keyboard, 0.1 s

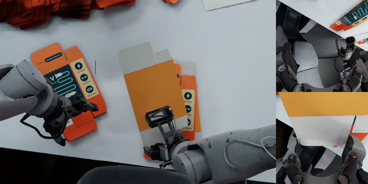R 65 1222 66, -32 92 25, 91 22 35, 94. L -154 1126 114, 42 88 -24, 74 -17 65, 111. Camera 1316, 0 98 17, 100 0 0

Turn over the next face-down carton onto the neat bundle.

R> a3 r6 w5 i4 q4 j3 x12 L> d5 r17 w1 k3 q2 l4
